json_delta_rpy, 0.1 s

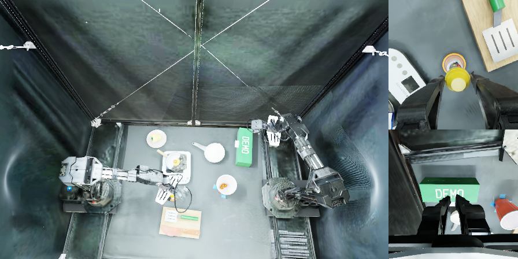R 256 -366 213, 2 11 -99, -99 12 -1, 7. L -2 103 78, -13 -22 -97, -90 44 2, 32. Camera -206 16 1263, 43 -2 -90, 2 -100 3

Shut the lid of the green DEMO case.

{"right": {"position": {"x": -0.8, "y": -0.6, "z": 0.0}}, "left": {"position": {"x": 0.4, "y": -1.5, "z": 0.2}, "rotation": {"roll": -0.4, "pitch": 0.0, "yaw": 0.2}, "grip": 0.00}}
